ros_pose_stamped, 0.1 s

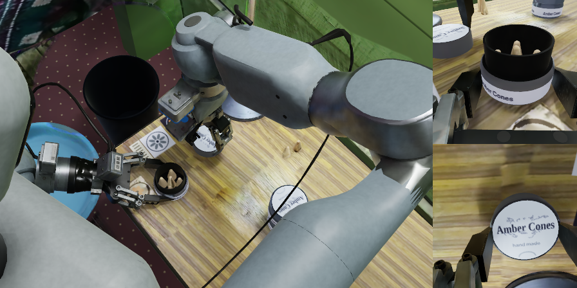R 417 44 17, 0 -1 -100, 17 99 -1, 60. L 301 52 14, 55 -79 -27, -82 -57 0, 62. Camera 22 -237 960, 37 25 -89, 55 -83 0
right_pose: {position: {x: 0.4167, y: 0.0439, z: 0.0175}, orientation: {x: 0.084, y: 0.996, z: -0.003, w: 0.002}}
right_gripper: {position: 0.0603}
left_pose: {position: {x: 0.3011, y: 0.0523, z: 0.0141}, orientation: {x: 0.707, y: -0.368, z: 0.536, w: 0.278}}
left_gripper: {position: 0.0619}

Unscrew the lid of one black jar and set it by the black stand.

right_pose: {position: {x: 0.4163, y: 0.0450, z: 0.0174}, orientation: {x: 0.089, y: 0.996, z: -0.001, w: 0.000}}
right_gripper: {position: 0.0538}
left_pose: {position: {x: 0.3010, y: 0.0522, z: 0.0140}, orientation: {x: 0.707, y: -0.368, z: 0.536, w: 0.278}}
left_gripper: {position: 0.0550}
